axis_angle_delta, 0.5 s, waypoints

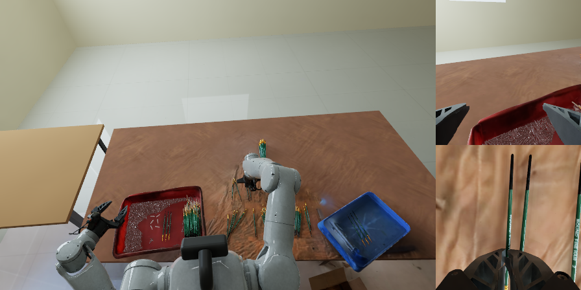R 518 -238 13, 9 0 -100, -3 100 0, 4. L 357 409 217, 89 -35 -28, -37 -93 -1, 79. Camera -120 -42 1152, 65 -3 -76, -8 -100 -3

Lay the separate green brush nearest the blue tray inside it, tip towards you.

right position: -4.4 -6.6 14.0; rotation: 0.00 0.00 -1.00 33.6; gripper: 0.0
